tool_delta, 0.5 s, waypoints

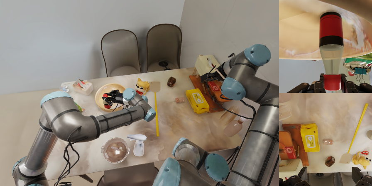R 372 589 557, -8 88 46, -99 -1 -14, 88. L -248 872 668, -90 26 35, -36 0 -93, 33. Camera 1020, 0 78 62, 100 0 0

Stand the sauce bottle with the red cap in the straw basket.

L505501502499500500515
